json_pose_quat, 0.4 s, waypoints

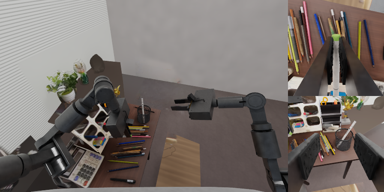R 552 -165 259, 41 79 -45, 89 -45 0, 45. L 459 75 143, -5 -24 -97, -99 12 2, 6. Base. Camera 57 0 746, 76 -1 -65, -1 -100 0
{"right": {"position": [0.552, -0.165, 0.259], "rotation": [0.271, -0.727, -0.446, -0.446], "gripper": 0.045}, "left": {"position": [0.459, 0.075, 0.143], "rotation": [0.100, 0.658, -0.742, 0.073], "gripper": 0.006}, "base": [0.000, 0.000, 0.000]}

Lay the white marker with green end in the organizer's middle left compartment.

{"left": {"position": [0.461, 0.139, 0.197], "rotation": [0.168, 0.577, -0.789, 0.123], "gripper": 0.001}, "base": [0.000, 0.000, 0.001]}
